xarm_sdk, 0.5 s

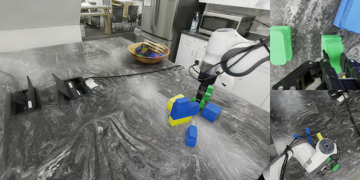R 409 -107 38, -1 0 -100, -1 100 0, 23. Camera 379 578 497, 43 -70 -57, -83 -55 5
arm.set_servo_cartesian([409.0, -106.7, 38.1, 179.9, -0.7, -179.4])
arm.set_gripper_position(223)

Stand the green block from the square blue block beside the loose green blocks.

arm.set_servo_cartesian([414.1, -104.7, 31.1, 180.1, 0.0, -179.4])
arm.set_gripper_position(606)
